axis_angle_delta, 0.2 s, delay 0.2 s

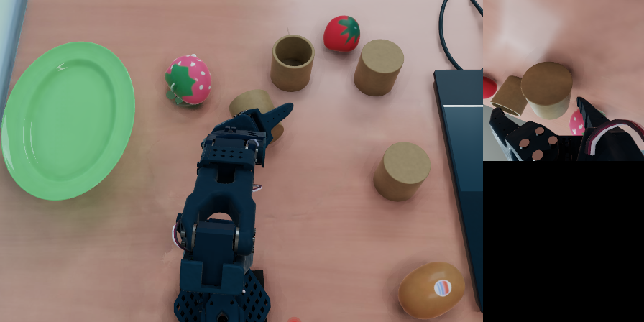R 199 -34 44, 61 -8 -79, -29 91 -31, 78. Camera -151 -12 650, 45 -3 -89, -5 -100 0

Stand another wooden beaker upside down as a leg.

position: 1.1 -0.8 -1.9; rotation: -0.01 0.00 -1.00 1.6; gripper: 3.8
